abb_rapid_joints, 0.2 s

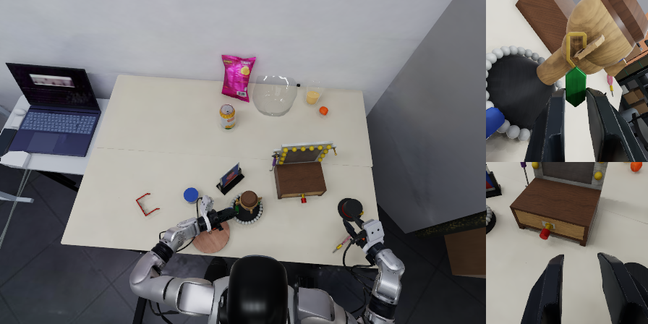R joints 21 -56 -50 -20 46 40 52, 243 -297 174, 80 43 -42, 48 -88 1, 27. L joints -12 64 -29 -11 -92 18 -30, 261 78 89, 45 -88 -16, -54 -42 73, 15. Camera 56 42 1001, 40 2 -92, 7 -100 1
T_ROB_R: MoveAbsJ [21.5,-56.0,-50.1,-19.8,46.5,39.7,51.8], vmax, fine, tool0;
T_ROB_R: g_MoveTo 27.1;
T_ROB_L: MoveAbsJ [-12.2,63.9,-29.2,-11.5,-92.1,17.6,-30.0], vmax, fine, tool0;
T_ROB_L: g_MoveTo 15.3;

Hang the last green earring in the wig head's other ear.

T_ROB_R: g_MoveTo 27.6;
T_ROB_L: MoveAbsJ [-10.8,64.0,-29.4,-12.7,-91.3,16.4,-29.4], vmax, fine, tool0;
T_ROB_L: g_MoveTo 0.0;
